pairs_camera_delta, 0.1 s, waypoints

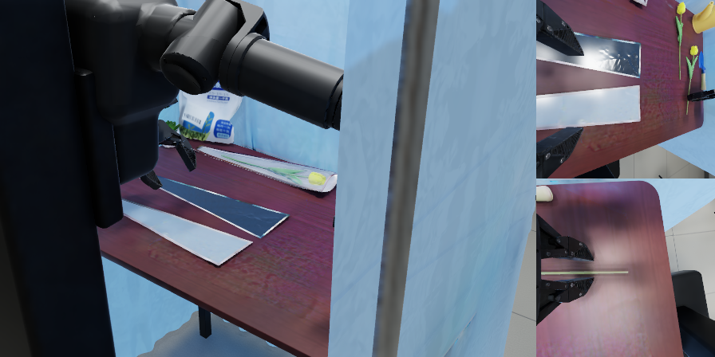R 174 235 1286, -18 94 29, -71 -33 63, 31. L -202 16 1543, 51 86 2, -61 37 -70, 108. Camera 831, 0 -88 -47

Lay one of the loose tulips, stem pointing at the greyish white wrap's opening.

R: position x=+0 y=+0 z=+0 rotation rx=+0.3 ry=+0.4 rz=+0.5 grip=-31 | L: position x=+0 y=+0 z=+0 rotation rx=+0.6 ry=+0.0 rz=+0.0
